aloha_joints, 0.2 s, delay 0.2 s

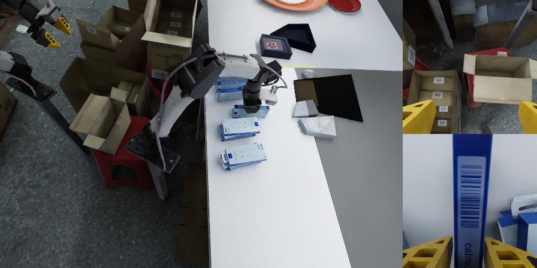R joints -34 123 97 -55 5 26, 363 -569 57, 8 -14 -99, -87 -50 0, 24. L joints -26 52 60 -67 32 40, 146 144 244, 16 -66 -73, -96 -27 3, 69. Camera -275 -604 865, 46 17 -87, 47 -88 7
[-0.447, 0.913, 1.039, -1.169, 0.564, 0.694, 0.74, -0.592, 2.153, 1.688, -0.965, 0.080, 0.453, 0.26]

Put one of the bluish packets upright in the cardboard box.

[-0.853, 1.166, 1.065, -0.814, 0.307, -0.422, 0.73, -0.590, 2.132, 1.734, -1.025, 0.080, 0.451, 0.13]
